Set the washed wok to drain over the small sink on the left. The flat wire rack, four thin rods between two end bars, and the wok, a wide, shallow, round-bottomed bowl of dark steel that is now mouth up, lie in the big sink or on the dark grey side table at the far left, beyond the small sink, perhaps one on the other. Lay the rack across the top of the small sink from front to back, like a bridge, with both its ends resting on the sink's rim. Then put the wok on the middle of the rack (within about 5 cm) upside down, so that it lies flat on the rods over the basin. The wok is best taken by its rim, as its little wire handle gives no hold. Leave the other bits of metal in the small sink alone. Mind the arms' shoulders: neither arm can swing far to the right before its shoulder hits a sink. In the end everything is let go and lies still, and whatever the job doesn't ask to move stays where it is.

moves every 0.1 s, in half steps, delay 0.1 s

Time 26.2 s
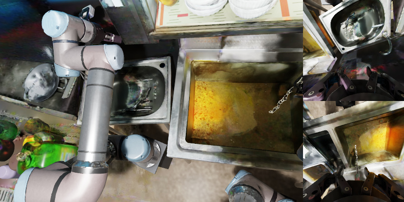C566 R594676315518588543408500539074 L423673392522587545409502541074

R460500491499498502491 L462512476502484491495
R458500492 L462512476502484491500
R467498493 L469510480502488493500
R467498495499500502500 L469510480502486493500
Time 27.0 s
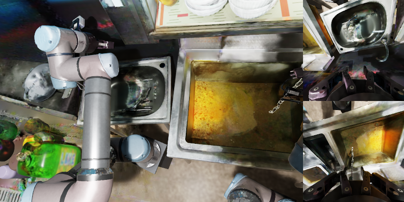C566 R585676313516589542408498539050 L414676387521585549405507529055

R458498494499498504500 L462514476503484491500
R458500494 L462512476503484491500
R458500494 L462514476503484491500
R458500494499498504500 L460514477503482491500
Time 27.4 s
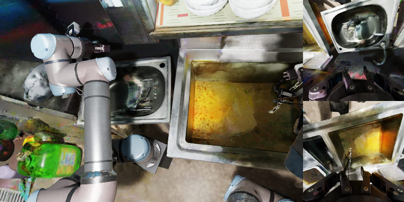C566 R580676313514590542408497538050 L410678384521584551403511523055

R457500494 L460514477502482491500
R457500494500498506500 L460514477502482491500
R455500495 L460514477502482491500
R455502495 L460514477503482491500
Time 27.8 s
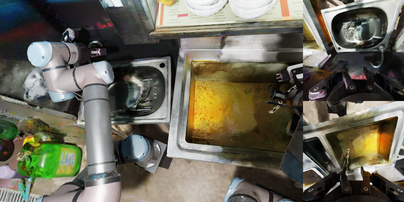C566 R575676312512590542407495538050 L405680381520582553402514516055

R459502496499500504500 L463512480502484491500
R459502496499500504500 L463514482503484491500
R459504496500498506500 L463514482502484491500
R457506496500498506500 L461514480503482491500
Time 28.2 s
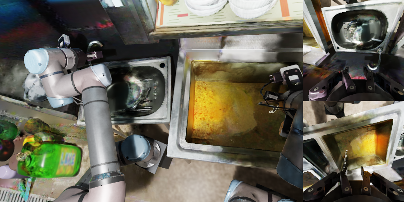C566 R570676311510590542407493537050 L400682378520581555402518509055

R455506497498498507500 L461514480503482491500
R453508497498498507500 L458516479503482491500
R453508497498498507500 L458516479503482491500
R462508497498498507500 L466512483502484493500
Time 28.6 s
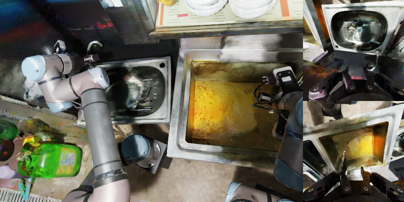C566 R565677311508591542407491537050 L395683376518580557402521502055

R462508499500498506500 L466512483502484491500
R460508499500498506500 L466514483502484491500
R456510499498498507500 L463514482502482491500
R454510499498498507500 L461516482502482491500
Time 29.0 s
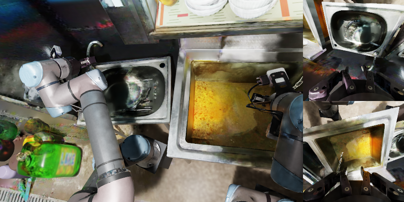C566 R560678311505591541407489536050 L391685374517579559403525495055

R452512500498498509500 L459518483503480491500
R452512500498498509500 L459518481503480489500
R451512502498498509500 L457518482503480489500
R451514502498496509500 L457518483503480489500
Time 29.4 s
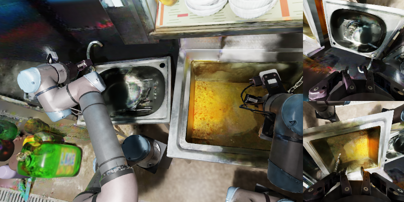C566 R555679311502591541407486535050 L387686372516578561405528489055

R451514502498496509500 L457518483503480489500
R451514502498496509500 L457518483503480489500
R449514503498498509500 L457518483503480489500
R451514502498498509500 L459518483502482491500
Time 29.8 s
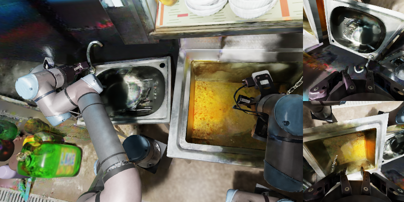C566 R549680311498592540408483534050 L381689370514576564408533480055

R451514502498498509500 L460518485502482491500
R451514504498498509500 L460518485502482491500
R451514504499496511500 L458518485503480489500
R451516504499496511500 L458518485503480489500
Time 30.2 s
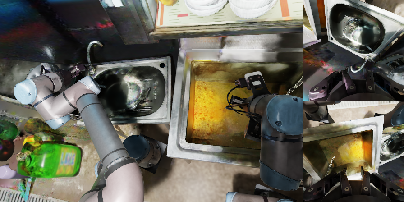C566 R543682311494592540408480533050 L376691368512575565411537473055

R451516504499496511500 L458520485503480489500
R453516504498496509500 L461518487503480489500
R454516505497498509500 L461518487503480491500
R454516505497498509500 L461518487503480491500
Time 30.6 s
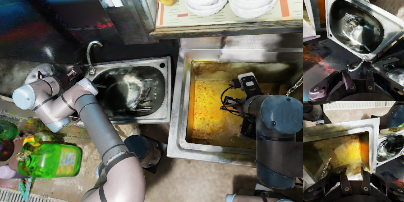C566 R538684312490591539408476532050 L371693366509574567415541467055

R452516506497498511500 L461518487503480491500
R452516506497496511500 L461520487503480489500
R450516509499496511500 L459520487501480489500
R452516508499496511500 L461520489501480489500
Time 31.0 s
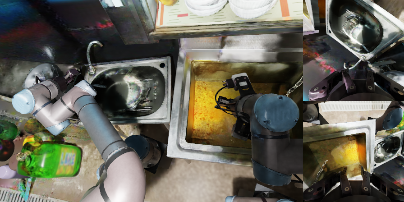C566 R532686312486591538409473531050 L367695364507573569420545460055

R452516508499496511500 L461518489501480489500
R454518507499498511500 L461518489503480489500
R452518508497498511500 L461518489503480489500
R452518508497498511500 L461520489503480489500
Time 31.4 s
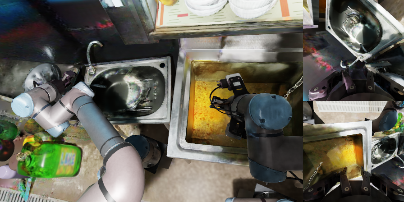C566 R526687313481591537410469530050 L362697363504572569426549454055

R453518510497496511500 L459520489503480491500
R455516509499496511500 L462520491503482491500
R455516509499496511500 L462520491503482491500
R453516510499496511500 L462520491503482491500
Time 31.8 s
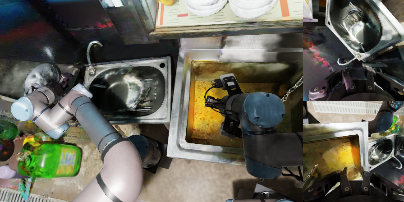C566 R521689314477590536411465529050 L357700362501571570432552449055

R453518510497496511500 L462520491503480489500
R453518510497496511500 L462520491501480489500
R453518510497496511500 L462520491501480489500
R455518511497498511500 L462518491501480489500
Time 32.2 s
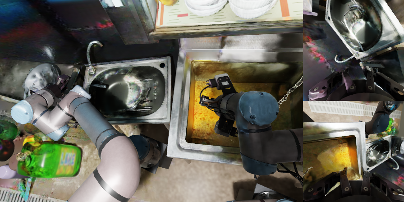C566 R516691316472589535412461528050 L353702360499570571438556444055

R453516512499498511500 L462520491502480491500
R453516512499498511500 L462520491503480491500
R454516514499496511500 L460520491503480491500
R454516514497496511500 L460520491503480489500
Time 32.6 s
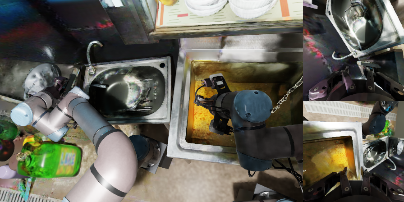C566 R510693317468588534414458528050 L348704359496570572446558440055

R454518514497496511500 L460520491503480489500
R454516514497496509500 L462520492503482489500
R454516514497496509500 L462520492503482489500
R454516514498496509500 L462520492503480491500
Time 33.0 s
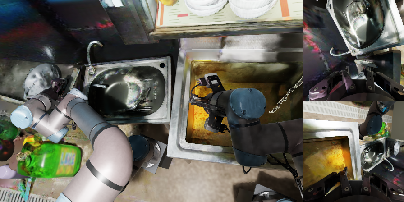C566 R505695319463587533415454527050 L343707358493569572453561436055

R455514516499498511500 L462520492503480491500
R453514516499498511500 L460520493503480491500
R453516516499498511500 L460522493501480489500
R455516516497496511500 L462522492501480489500
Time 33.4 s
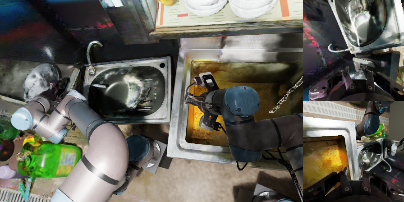C566 R500697321459586532417451526050 L339709358490569572461564434055

R455514516497496511500 L462522492501480489500
R457514517497496511500 L460520493502480491500
R455514518499496511500 L460518493503480491500
R456512519499498511500 L458520494503480491500
